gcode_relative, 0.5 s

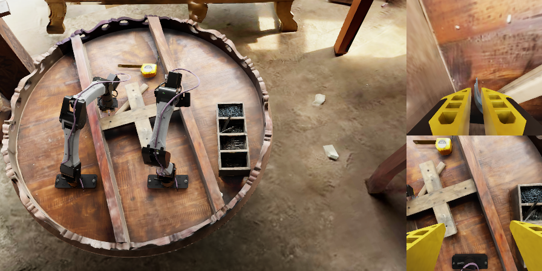R 283 -264 314, 47 2 -88, 2 -100 -1, 94. L 394 110 36, 0 16 -99, 16 -97 -16, 14. Camera -576 -398 1670, 45 0 -89, 0 -100 0

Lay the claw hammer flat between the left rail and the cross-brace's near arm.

T2 G91 G1 X-0.4 Y0.4 Z-0.6 A0.0 B0.0 C0.0 S13.5
